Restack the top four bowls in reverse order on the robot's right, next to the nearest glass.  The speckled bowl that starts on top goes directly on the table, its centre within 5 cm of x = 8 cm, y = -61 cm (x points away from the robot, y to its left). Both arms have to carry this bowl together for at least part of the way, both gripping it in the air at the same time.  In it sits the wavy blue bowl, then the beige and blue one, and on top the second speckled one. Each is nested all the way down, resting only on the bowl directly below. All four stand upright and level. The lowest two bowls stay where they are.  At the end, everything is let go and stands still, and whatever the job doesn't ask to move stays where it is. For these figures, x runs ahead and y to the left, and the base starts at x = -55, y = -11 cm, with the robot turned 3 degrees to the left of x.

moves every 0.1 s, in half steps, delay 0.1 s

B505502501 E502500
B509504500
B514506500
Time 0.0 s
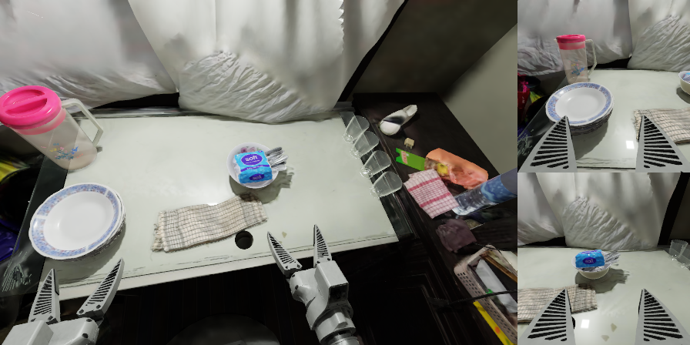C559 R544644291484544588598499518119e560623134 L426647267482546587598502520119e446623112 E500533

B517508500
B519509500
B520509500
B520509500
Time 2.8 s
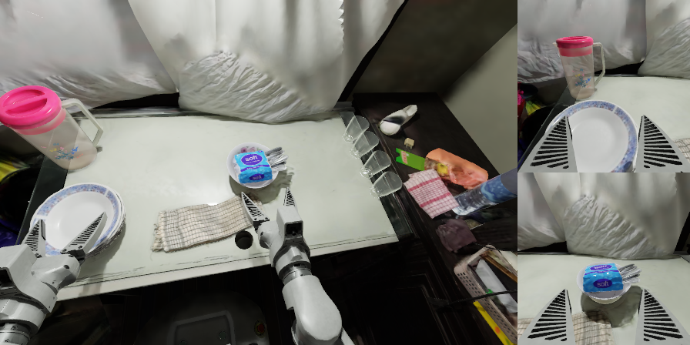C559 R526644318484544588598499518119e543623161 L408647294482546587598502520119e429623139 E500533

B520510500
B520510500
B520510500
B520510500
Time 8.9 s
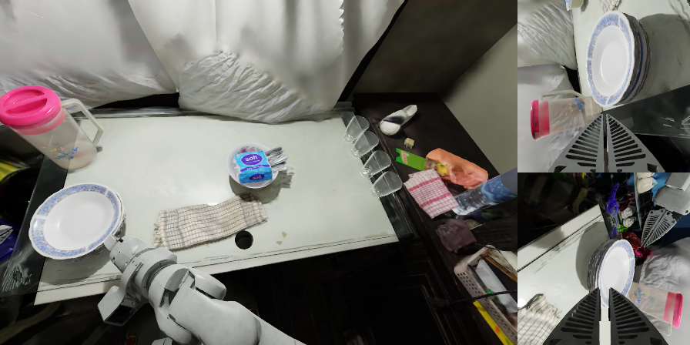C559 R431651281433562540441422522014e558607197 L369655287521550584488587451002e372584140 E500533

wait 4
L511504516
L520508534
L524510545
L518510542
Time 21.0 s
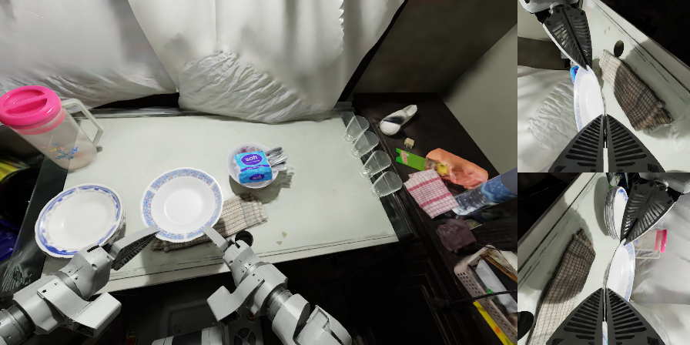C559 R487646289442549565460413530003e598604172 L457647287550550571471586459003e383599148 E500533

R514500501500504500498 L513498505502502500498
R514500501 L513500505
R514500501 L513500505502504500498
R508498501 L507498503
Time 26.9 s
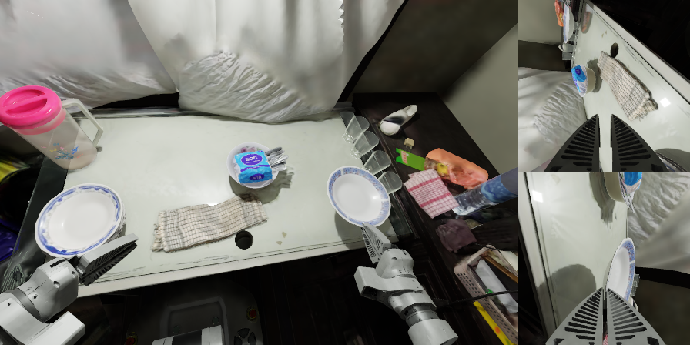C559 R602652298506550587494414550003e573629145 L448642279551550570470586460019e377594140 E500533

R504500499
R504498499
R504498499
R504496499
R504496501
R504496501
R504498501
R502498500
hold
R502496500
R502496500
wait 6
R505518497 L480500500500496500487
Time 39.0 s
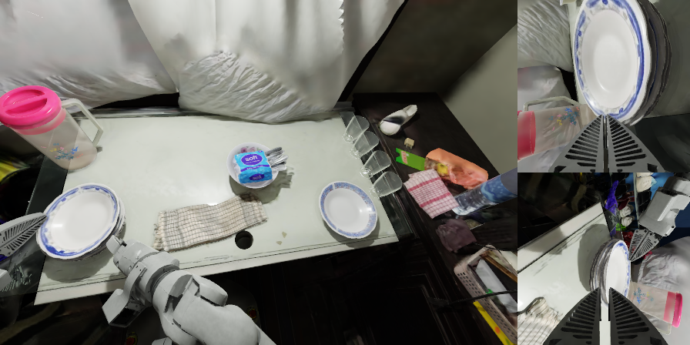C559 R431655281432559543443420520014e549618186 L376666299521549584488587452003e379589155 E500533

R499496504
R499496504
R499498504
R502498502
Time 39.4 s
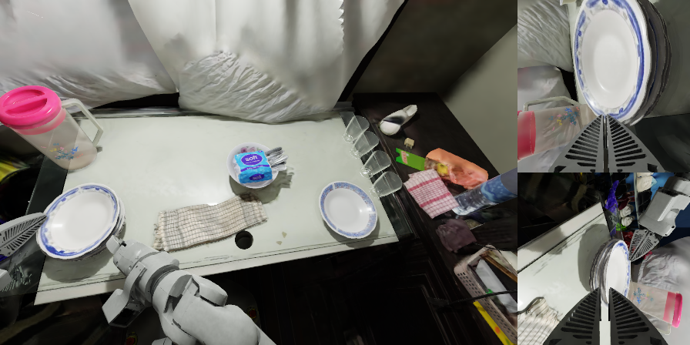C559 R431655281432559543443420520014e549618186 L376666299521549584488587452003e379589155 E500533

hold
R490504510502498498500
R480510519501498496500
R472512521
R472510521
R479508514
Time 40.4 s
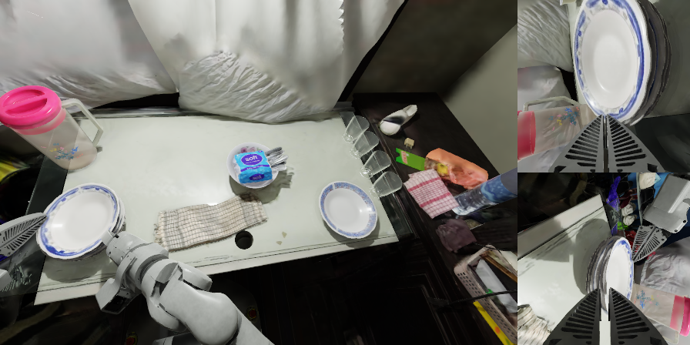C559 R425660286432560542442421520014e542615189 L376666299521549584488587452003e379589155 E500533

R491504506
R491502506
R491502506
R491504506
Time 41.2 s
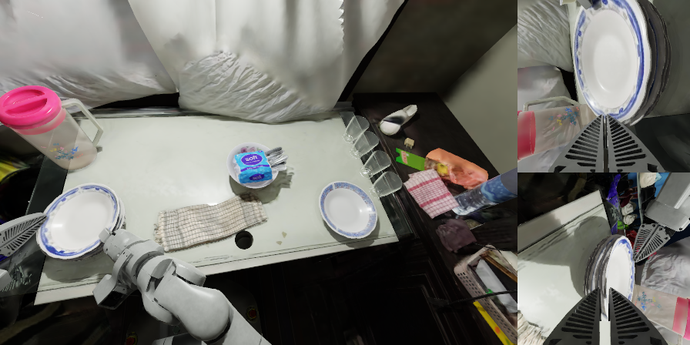C559 R422662288432560542442421520014e538613190 L376666299521549584488587452003e379589155 E500533

hold
R500496502504498499486 L496492497
R500492500502500498486 L493484495
R500484500 L483474484
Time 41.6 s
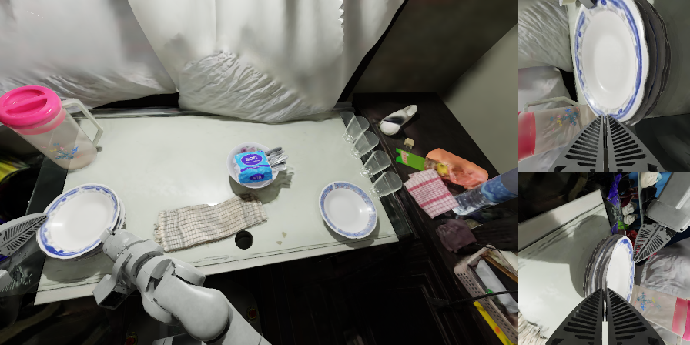C559 R422662288432560542442421519004e538613191 L377666299522550584487587452003e379588154 E500533

R502478502 L476470475
R504468503502502502500 L474474467
R506462501501502504498 L475478463
R504478499 L483490472
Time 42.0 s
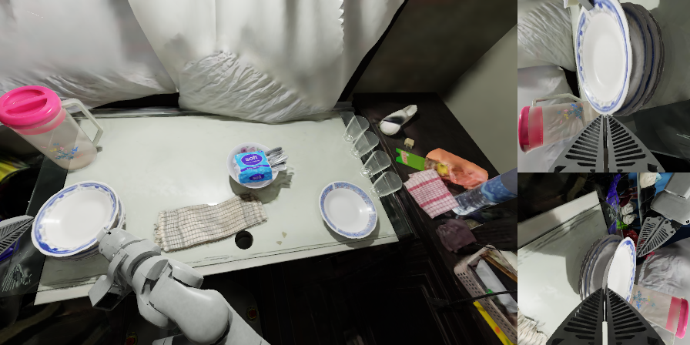C559 R422657288432560543442421518003e539613191 L373660294522549584487587452003e376588148 E500533

R509482494499502506498 L486494477
R514478492499504508498 L486490479
R514480492499506508498 L484488479
R509492494497504506498 L490492486
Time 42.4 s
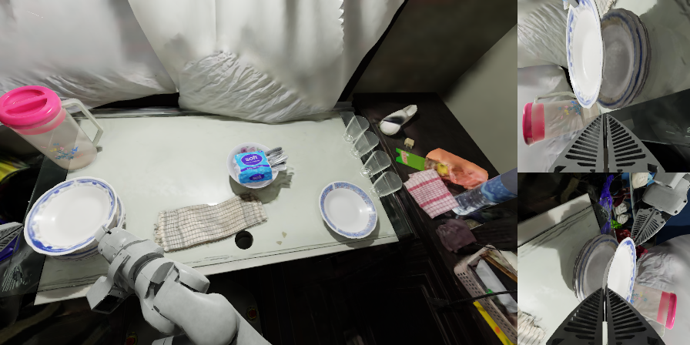C559 R423652287431557544445418519003e542615189 L370659290521550584487587452003e374587144 E500533

R510496492497502506498 L497496493
R514494492499504508498 L500494500
R512494490499504508498 L498492502
R512498492499504506498 L498492502
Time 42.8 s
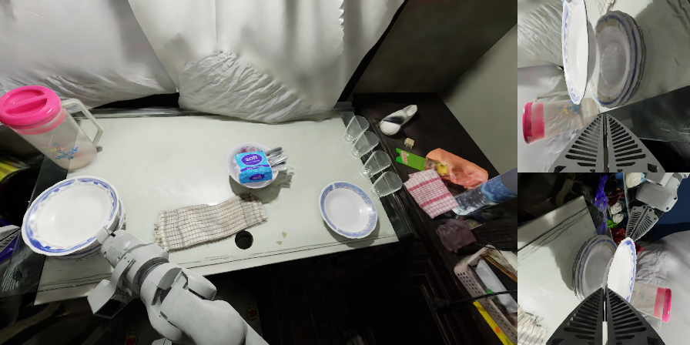C559 R425650286429554545449416521003e544617187 L370660288521550584487586452003e373587142 E500533

R511496494499504508498 L498492502
R511494494499504508498 L498492502
R510498492499504506498 L498492502
R505498495 L498492502
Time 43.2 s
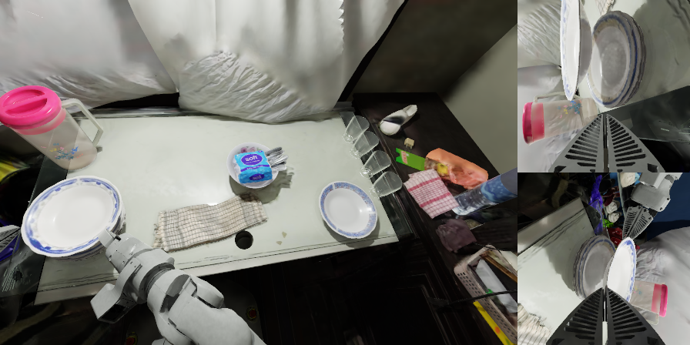C559 R426649285428552547453415522003e546619184 L370660288521550584487586452003e373587142 E500533

R504500499 L498494502
R504500503 L498496502
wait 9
R504494503e500500500
R512482514501502504498e500502498
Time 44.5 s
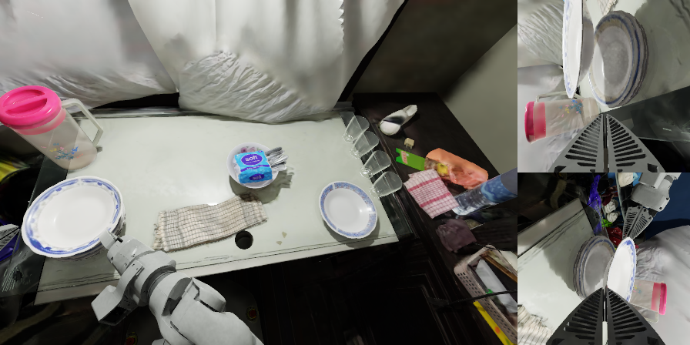C559 R427649284428551547454414522003e547620183 L370659289522550584487587452003e373587142 E500533

R523468527501506506498e499504494
R539456540502510509498e496508489
R559450552504514511498e497510483
R582450560504518511498e498512479
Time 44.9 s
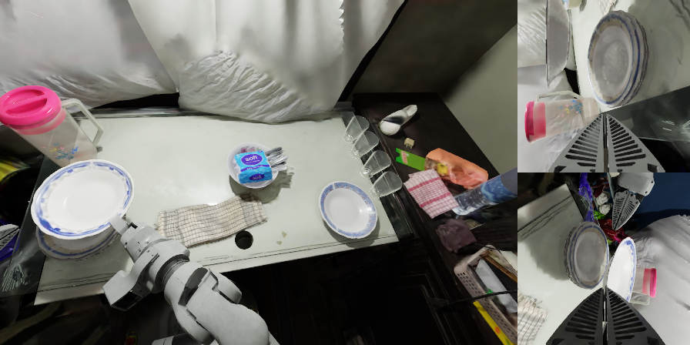C559 R435640293429546553461411524003e547620182 L370659289521550584487587452003e373587142 E500533

R609454568502522511498e498514477
R637460571502526511498e501514474
R666474568502530509498e506516471
R694492561501532504498e508518467
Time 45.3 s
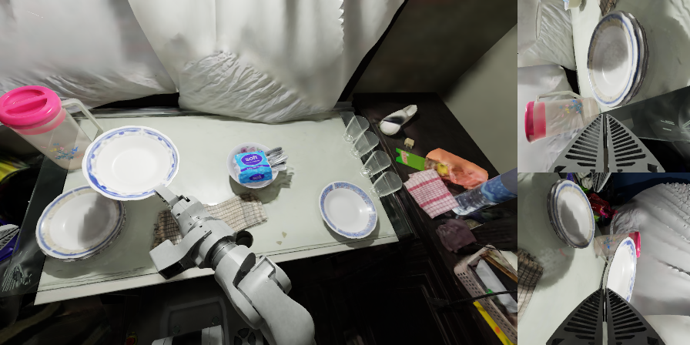C559 R462629310437538568474408528003e548623178 L370659289521550584487587452003e373587142 E500533

R719510550498536502498e509518465
R736526533496538499498e511518461
R748540513496538497498e516518458
R756556490493538495498e518518457
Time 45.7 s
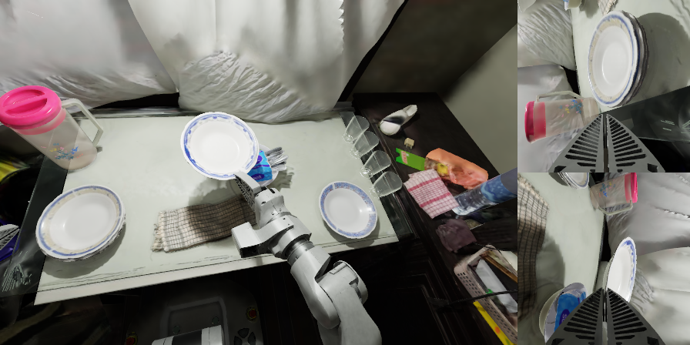C559 R511630322457537583484407534003e550626172 L370659289521550584487587452003e373587142 E500533

R755566467491538492498e519516455
R746568447490538490498e517516454
R729568430488534490498e516514456
R704564421488530490498e516512458
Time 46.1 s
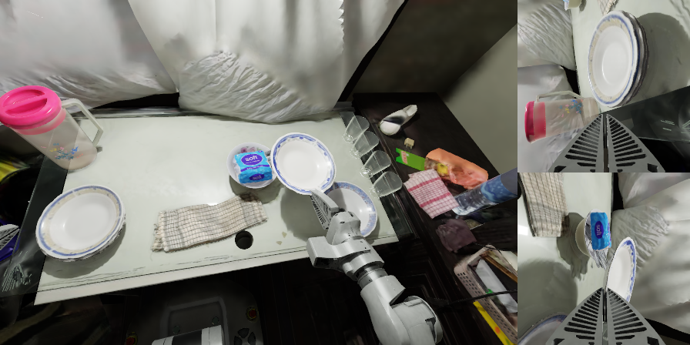C559 R566641315485543589491410542003e554629164 L370659289521550584487587452003e373587142 E500533

R672556419490526490498e513510462
R639546425489522492498e510508467
R599536439491516494498e509506475
R554520463495508495498e505504485
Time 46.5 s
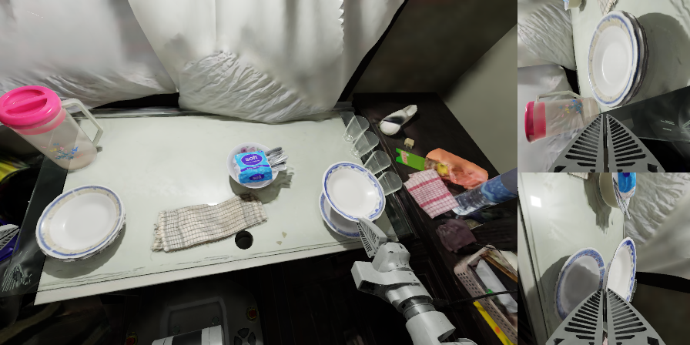C559 R601650300504550587495413550003e557631157 L370659289521550584487587452003e373587142 E500533

R517510483e501502494
R499504496
R496502497
R498502500
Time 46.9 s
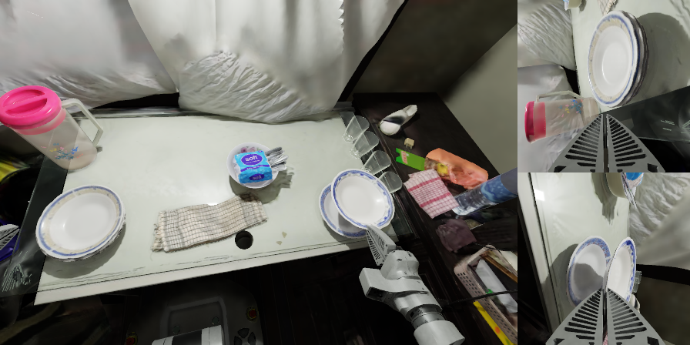C559 R605652297507551586494414551003e558631156 L370659289521550584487587452003e373587142 E500533

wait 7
R496520499494500501498
R494542499488500500498
R493546503490498500498
R497538504
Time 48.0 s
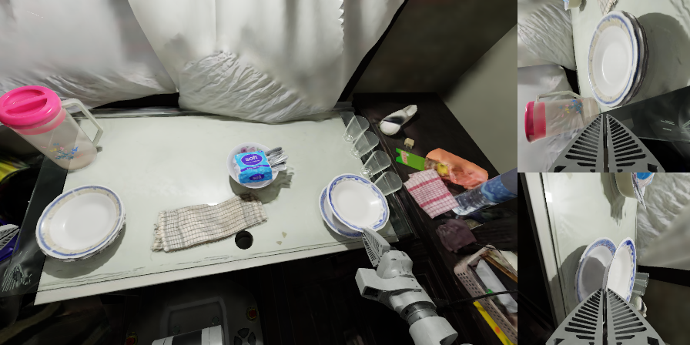C559 R605658297507555583494417556003e558631156 L370659289521550584488587452003e373587142 E500533

R497528504
R496524501498500500498
R496526499
R496522499
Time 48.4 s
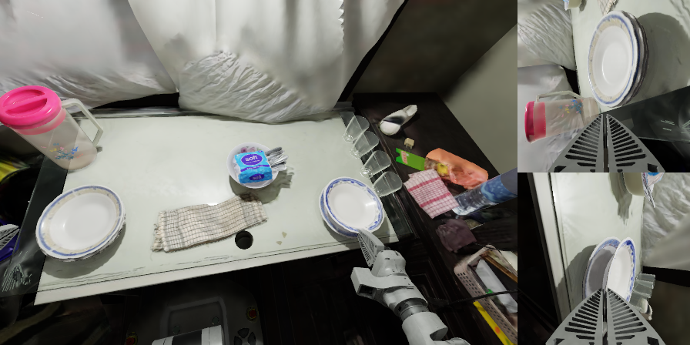C559 R605664297507557582493418557003e558631157 L370659289521550584488587452003e373587142 E500533

R498518500
R498516498
R498516498
R498516498
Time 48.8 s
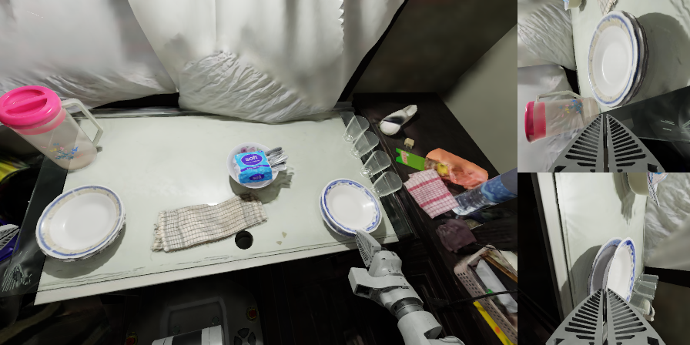C559 R605666297507557582494418557003e558631156 L370659289521550584488587452003e373587142 E500533

R498516500
R498514500
R498508498
R498504498
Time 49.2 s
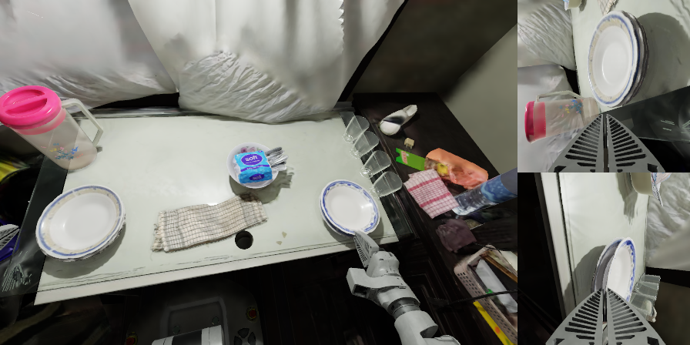C559 R605669297507557582494418557003e558631156 L370659289521550584488587452003e373587142 E500533

hold
hold
hold
hold
hold
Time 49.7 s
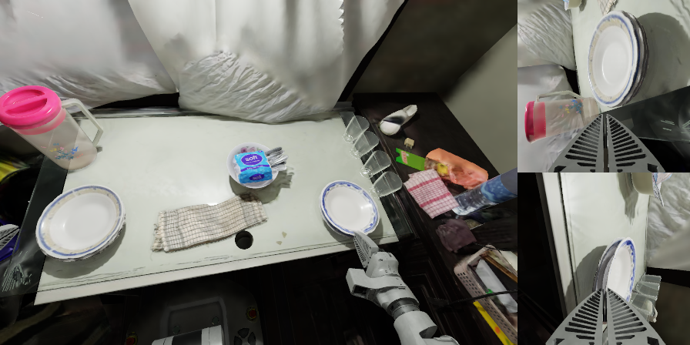C559 R605669297507557582494418557003e558631156 L370659289521550584488587452003e373587142 E500533

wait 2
R500500500500500500514 L506504511
R500500500500500500513 L514506523
R499498496500500500511 L524514533
R500498490 L525516537
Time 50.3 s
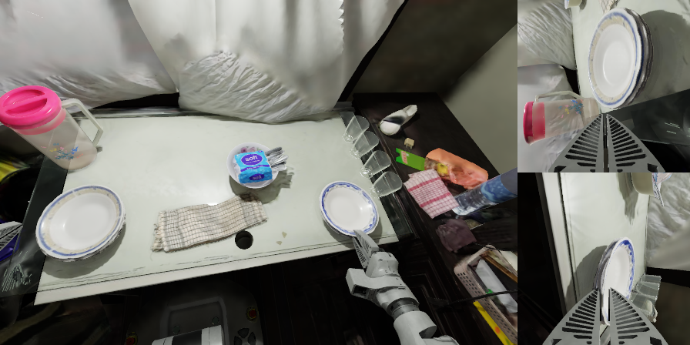C559 R604669297507557582494418557014e557631156 L371660291521550584488587452003e374587145 E500533

R501492476 L525518537
R501486464 L524520535
R497478461 L519524526
R497474461 L517524519
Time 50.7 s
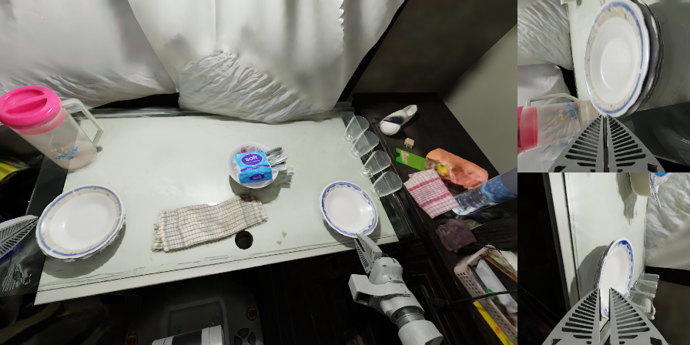C559 R605667293507557582494418557014e557632153 L373664297521550584488586451003e377588151 E500533

R498470467 L514518513
R499474473 L513510507
R498478479 L511508504
R498488487 L510508502
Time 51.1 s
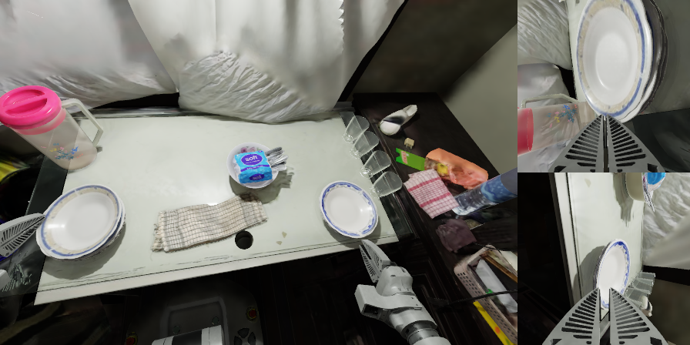C559 R604661287507557582494418557014e557632149 L374668299521550584488587452003e380588156 E500533

R498490491 L510504500
R500488490 L508502500
R500488490 L509502498
R500490492 L509504498
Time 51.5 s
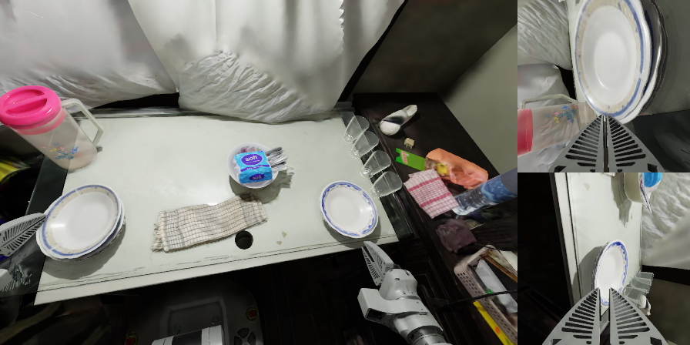C559 R604658285507557582494418557014e557632147 L375668300521550584488587452003e380588157 E500533

R500490492 L507504497
R500490492 L504504499
R500490492 L504504499
R499494494 L504504499
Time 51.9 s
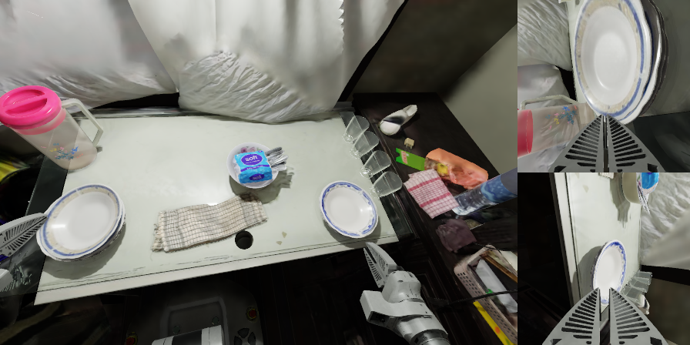C559 R604656284507557582494418557014e557632147 L375668299521550584488587452003e380588157 E500533

L504502499
L506502499
L506502499
L506502499
L504502499
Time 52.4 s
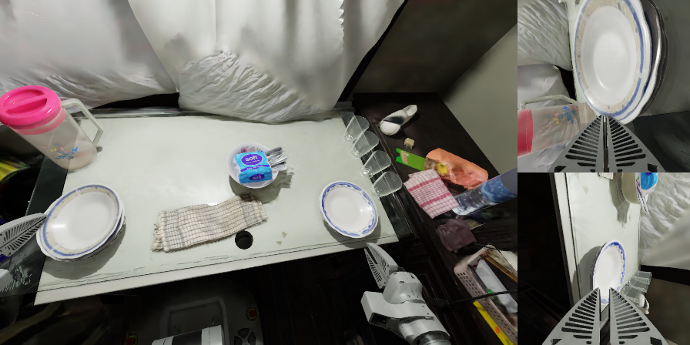C559 R604655284507557582494418557014e557632147 L375668299521550584488587452003e380588157 E500533

L504502499
L504502499
L504502499
L504502499
L504502499
R491498506500498502500e501500504 L504502499
R463494523502494502500e498498512 L504502499
R423482551505486505500e494498521 L504502499
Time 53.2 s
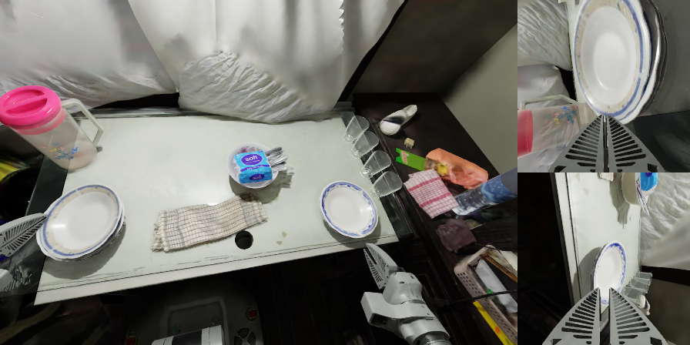C559 R602656284505557582494418557014e557632147 L375668299521550584488587452003e380588157 E500533

R384470574509482508500e492496533 L504502499
R349458587512476510500e488494541 L504502499
R318448592514470513500e485492546
R294440587512466512500e484490552
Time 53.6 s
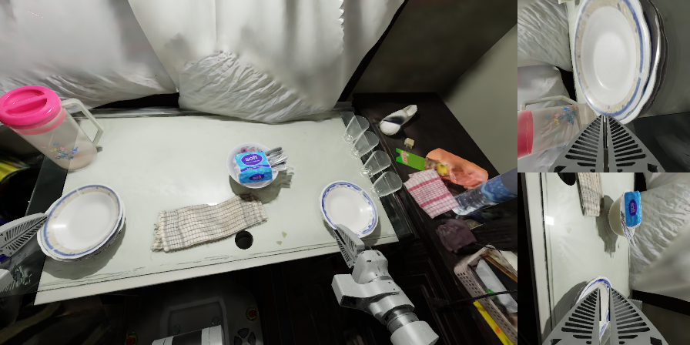C559 R575651298489553584490415552014e554632153 L376668299521549584488587452003e380588157 E500533

R273434579512464510500e483486556
R258430564513462509500e481484555
R251434544511462508500e483482556
R252440522509460504500e485480556
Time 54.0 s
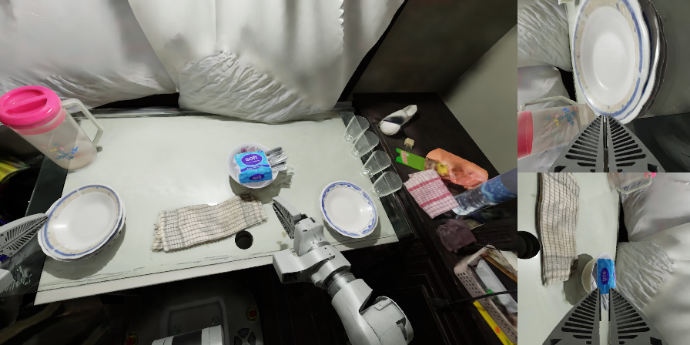C559 R525640310462545581483411542014e551629163 L376668299522549584488587452003e380588157 E500533

R260454501508460500500e487478557
R273468483507462497500e488476553
R295484467503464494500e492476551
R319502457502468490500e495476548
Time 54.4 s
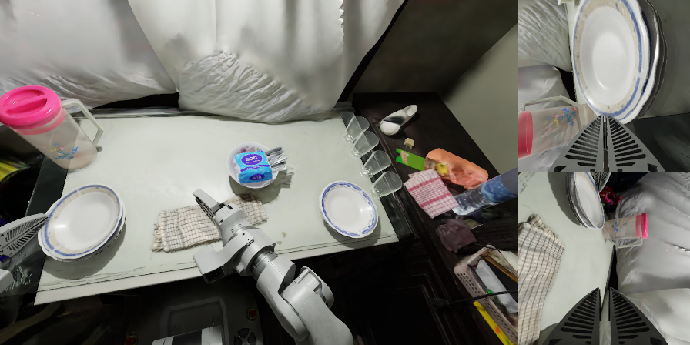C559 R475635306439543567472410532014e548626172 L376668299522549584488587452003e380588157 E500533

R346518452502470488500e498476544
R375532452503474486500e500478541
R403544455503478484500e503478535
R426550459503482482500e506480534
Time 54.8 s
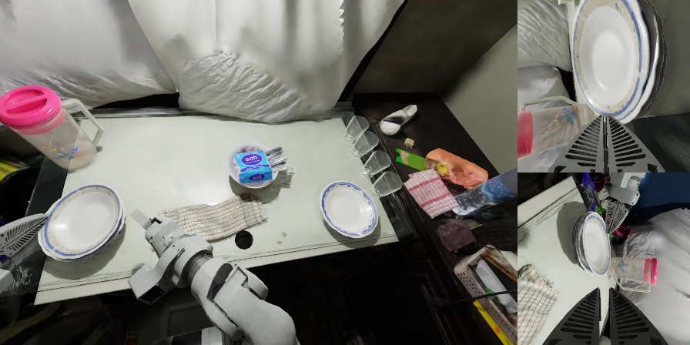C559 R442642293430549552458413525014e547622180 L376668299522549584488587452003e380588157 E500533

R449552468501486484500e507480530
R470548478501490486500e507482526
R484542487502492488500e506486520
R493530495504494491500e505488515
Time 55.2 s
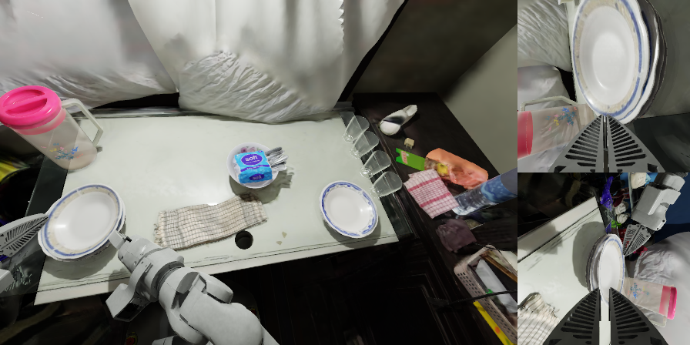C559 R431654284430556544446418520014e548619185 L376669299521549584488587452003e380588157 E500533

R498516500501498494500e504492511
R501502506e501494506
R502498509
R503500507
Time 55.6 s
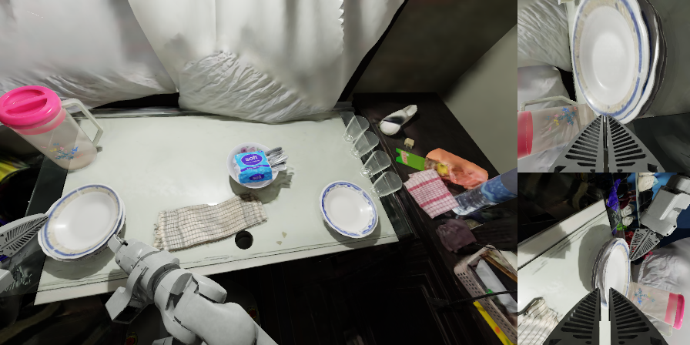C559 R430657283431558543443420518014e548617186 L376669299521549584488587452003e380588157 E500533

R501498504
R501498504
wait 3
R488506512503500496500
R476514518501500494500
R481506517
R483502515
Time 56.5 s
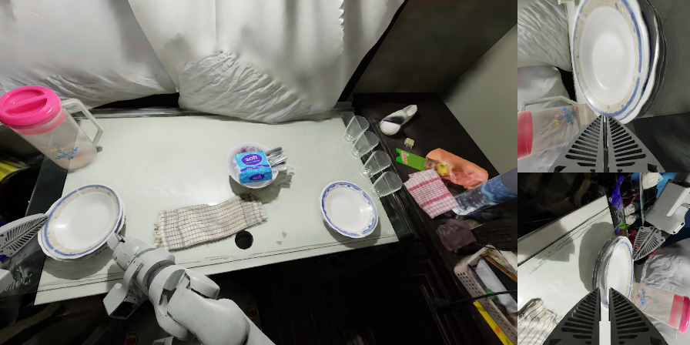C559 R428660285433560543441421518014e545616188 L376669299521549584488587452003e380588157 E500533

R484510511
R482512509
R484508507
R489504506
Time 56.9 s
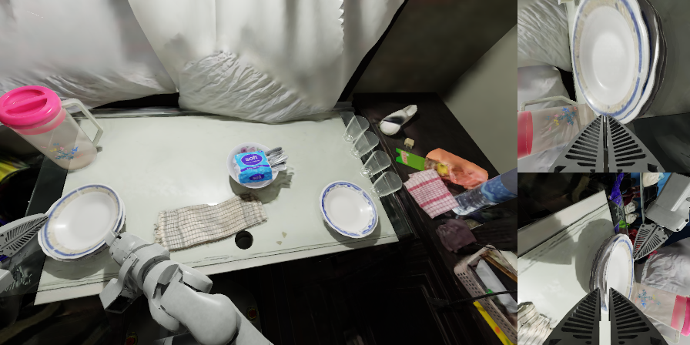C559 R425662287433560544441421519014e542615189 L376669299521549584488587452003e380588157 E500533

R491504506
R491506506
R491506504
R491506504
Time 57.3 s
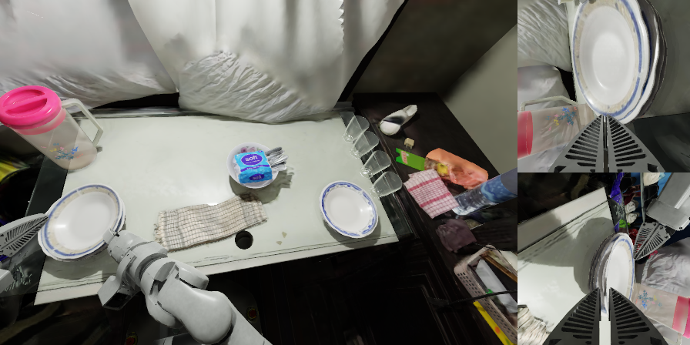C559 R424663288433560544441421519014e540614190 L376669299521549584488587452003e380588157 E500533

R493504503
R496500501
hold
hold
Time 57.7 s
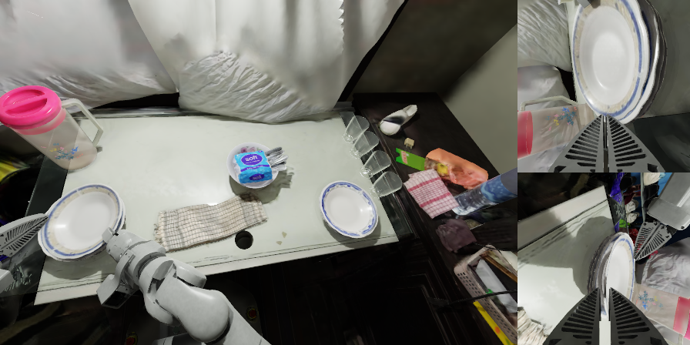C559 R423664289433560544441421519014e539613190 L376669299521549584488587452003e380588157 E500533

hold
R498498500502500500486 L494492497
R500494500502500500486 L491484494
R500486498 L485474485
R502480500 L480472476
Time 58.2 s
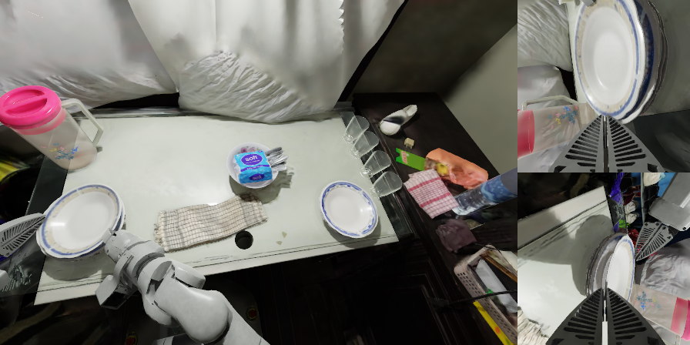C559 R422663289433560544441421517003e539613190 L375666299521550584487587452003e379588155 E500533

R506470499500502502500 L476476465
R507462497497502506498 L477480461
R510462492496504509498 L479488461
R512470488498506510498 L484492468
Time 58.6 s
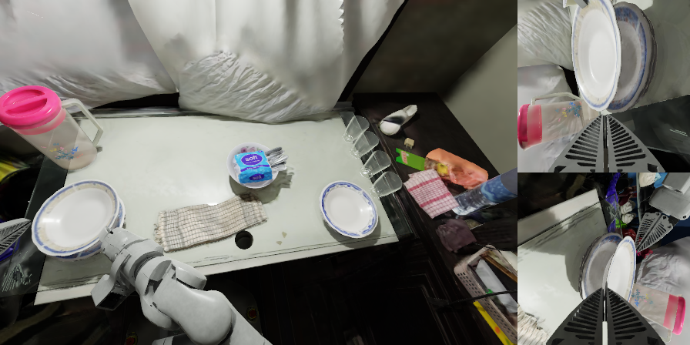C559 R423656288432558544443420517003e540614190 L371662293522549584487587452003e376588147 E500533

R512478488499504508498 L486494475
R510490492497502506498 L493496484
R510492492497504506498 L497498493
R510494490497504507498
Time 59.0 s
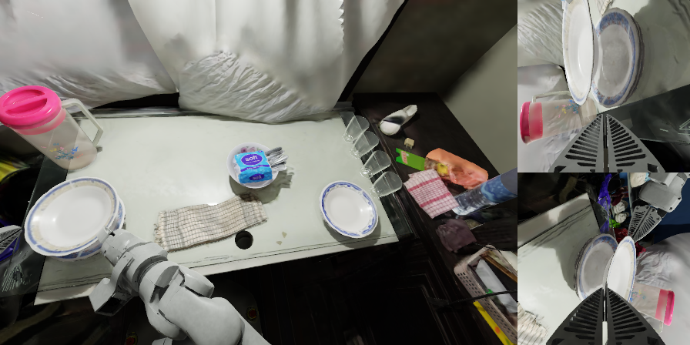C559 R424651287430555546447417519003e544616188 L369661289521550584487587452003e374587143 E500533

R510494490497504507498 L498494502
R512494492499504508498 L498494502
R510494492499504508498 L498494500
R510496492497504507498 L500494502
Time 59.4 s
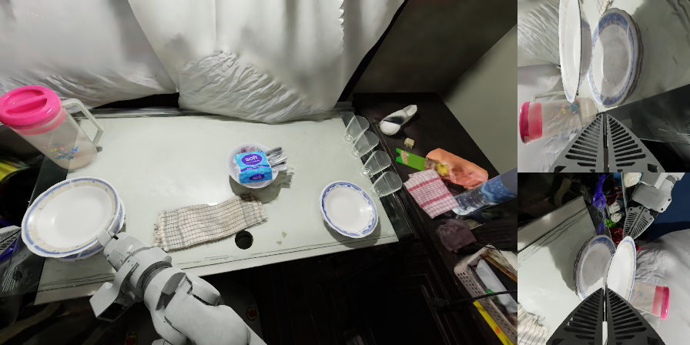C559 R426650285429552547451415520003e546618185 L369661288521550584487587452003e374587143 E500533

R508494491497504507498 L500494502
R507496493497502506498 L500494502
R505500497 L500494502
L500494502
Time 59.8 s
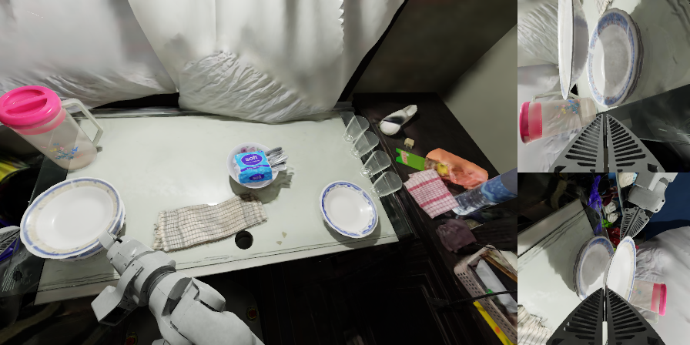C559 R427649284428551547454414522003e547620183 L369661288521550584487587452003e374587143 E500533

L500494502
L500496502
L498496500
hold
hold
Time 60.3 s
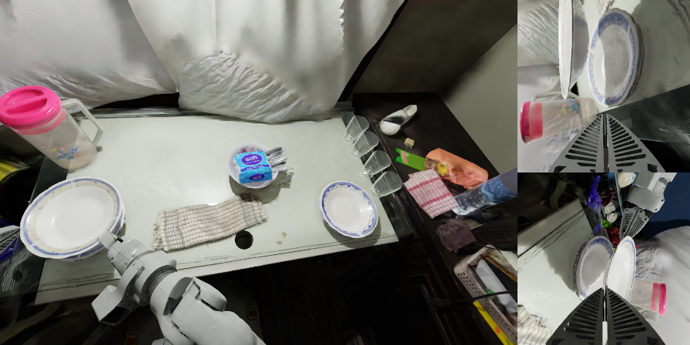C559 R427649284428550547455414523003e548620183 L369661288521550584487587452003e374587143 E500533

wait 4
R504494503502502500498e501502496
R512484514502504502498e499504494
R529468532503508507498e498506491
R544458545502512509498e496508487
R563452553502516511498e497510483
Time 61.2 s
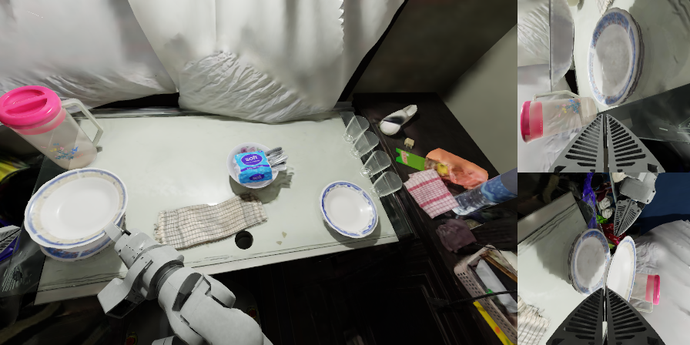C559 R432643289428547551459412524003e548620182 L369661288521550584487587452003e374587143 E500533

R586450563504520511498e497512481
R611454570504522511498e498514477
R641464574502526509498e501514476
R669476573500530508498e503516472
